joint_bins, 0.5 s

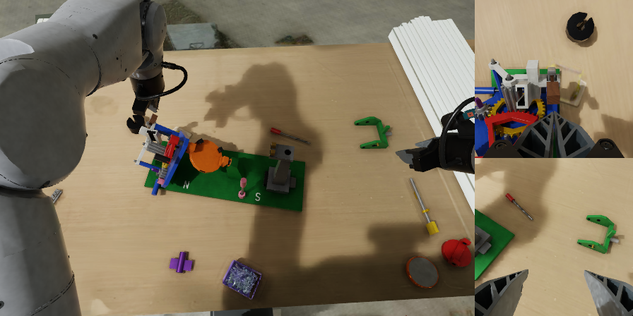R joints -84 53 55 -122 113 12 20, 371 -360 235, 54 19 -82, 34 -94 0, 50. L joints -36 -86 78 -63 110 0 65, 533 187 190, 2 10 -99, 98 -22 0, 0. Camera 101 15 757, 46 -2 -89, -5 -100 0

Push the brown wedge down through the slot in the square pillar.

128 128 128 128 128 128 128 154 129 130 127 126 128 129 124 0
